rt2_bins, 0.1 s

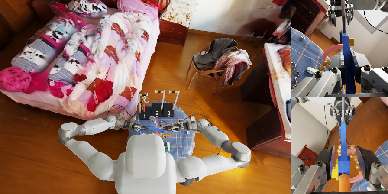R 340 -139 279, -9 99 -13, 70 -3 -71, 35. L 338 -3 273, -17 -98 -13, -70 3 71, 10. Camera -100 -13 1442, 53 2 -84, 2 -100 -1

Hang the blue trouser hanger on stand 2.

0 128 128 128 128 128 128 164 128 128 128 128 128 128 255
